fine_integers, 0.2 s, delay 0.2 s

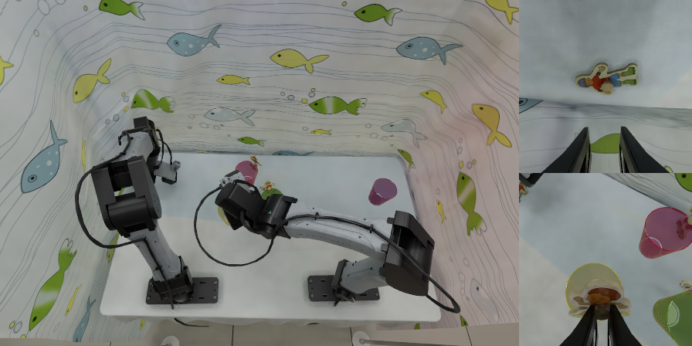R 208 75 164, 54 34 -77, 52 -85 -1, 12. L 334 393 73, -4 41 -91, -100 -9 0, 25. Camera -108 27 891, 50 -2 -87, -2 -100 2
20840,7523,16419,-26854,-7575,-9647,1173,33382,39277,7302,-20752,19036,4519,2548

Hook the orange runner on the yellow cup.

20870,8872,13968,-26642,-7488,-9931,838,33377,39276,7298,-20755,19038,4515,2466
